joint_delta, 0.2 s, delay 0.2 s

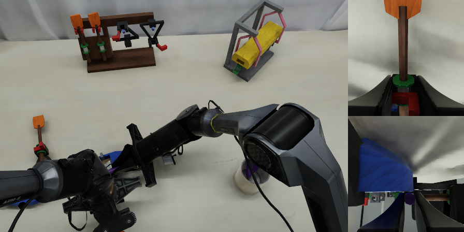R joints 41 133 -77 85 56 46, 245 126 47, -28 81 -51, -95 -32 1, 12. L joints -45 94 -35 6 35 107, 164 145 40, 7 3 -100, -34 94 1, 27. Camera -12 7 713, 52 -2 -85, -2 -100 2

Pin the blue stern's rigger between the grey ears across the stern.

R499503495499507498488 L503493506502497508489
